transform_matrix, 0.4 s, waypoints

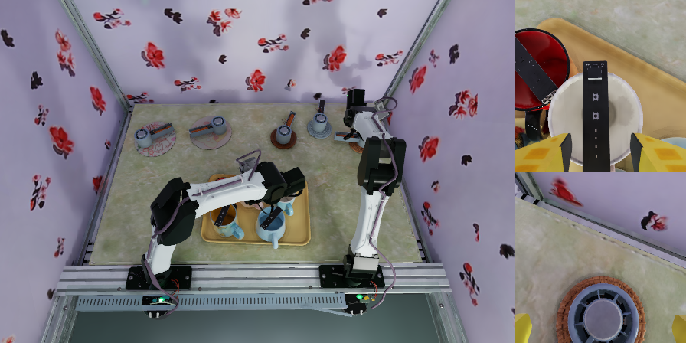R 530 -446 96, 33 -63 -70, -90 -44 -3, 93. L 253 9 138, 51 27 -82, 46 -89 -1, 40. Camera -168 2 960, 51 -1 -86, -1 -100 1
right matrix: 0.292 -0.897 0.331 0.530 -0.635 -0.441 -0.634 -0.446 0.715 -0.025 -0.699 0.096; gripper: 0.093
left matrix: 0.728 0.460 0.508 0.253 0.370 -0.888 0.274 0.009 0.577 -0.011 -0.816 0.138; gripper: 0.040

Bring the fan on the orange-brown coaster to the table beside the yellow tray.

right matrix: 0.343 -0.890 0.302 0.532 -0.633 -0.456 -0.625 -0.453 0.694 0.023 -0.720 0.054
left matrix: 0.721 0.469 0.510 0.259 0.378 -0.883 0.277 0.016 0.581 -0.007 -0.814 0.124; gripper: 0.041
